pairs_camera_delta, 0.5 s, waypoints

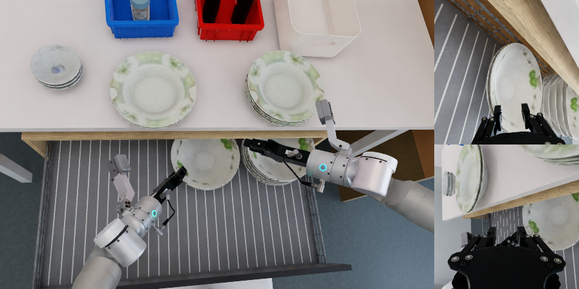R 79 2 723, -82 -22 53, 46 30 84, 28. L -103 77 834, 33 -44 83, 70 -48 -53, 30. Camera 728, 17 -32 -93

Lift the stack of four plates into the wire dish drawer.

R: position x=+67 y=-48 z=-6 rotation rx=+0.6 ry=+2.9 rz=-1.9 grip=+1 | L: position x=+54 y=-48 z=-64 rotation rx=-5.2 ry=-5.3 rz=+12.4 grip=+10
